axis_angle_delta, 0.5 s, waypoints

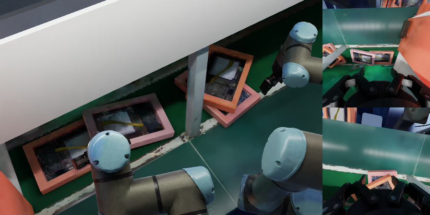R 401 -420 223, 10 0 -99, -14 99 -2, 87. L 370 273 439, 50 -2 -87, 3 100 -1, 88. Camera -82 351 1275, 48 -29 -83, -51 -86 0

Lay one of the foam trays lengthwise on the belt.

right position: -0.9 -2.6 -6.2; rotation: -0.02 0.92 0.38 6.7
